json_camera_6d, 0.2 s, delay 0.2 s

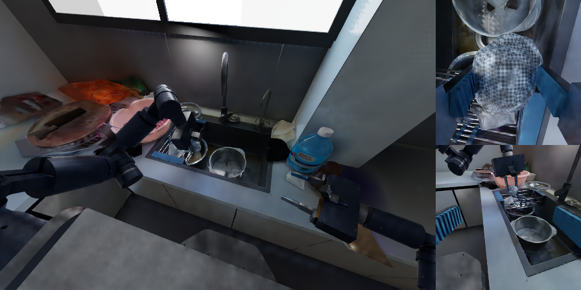R 232 130 470, -81 -28 52, 56 -64 53, 92. L -116 5 738, 22 57 79, -18 82 -54, 47. Base. Head 17 50. Camera 661, -1 -64 -77
{"right": {"position": [0.232, 0.130, 0.470], "rotation": [-0.184, -0.718, -0.671, 0.563, -0.637, 0.527], "gripper": 0.092}, "left": {"position": [-0.116, 0.005, 0.738], "rotation": [0.959, 0.030, -0.282, -0.185, 0.821, -0.541], "gripper": 0.047}, "base": [0.000, 0.000, 0.000], "head": [0.300, 0.879]}

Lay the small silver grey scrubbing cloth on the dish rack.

{"right": {"position": [0.232, 0.130, 0.470], "rotation": [-0.185, -0.718, -0.671, 0.562, -0.638, 0.526], "gripper": 0.091}, "left": {"position": [-0.164, -0.054, 0.801], "rotation": [0.957, 0.111, -0.269, -0.239, 0.828, -0.508], "gripper": 0.003}, "base": [0.000, 0.000, 0.000], "head": [0.299, 0.878]}
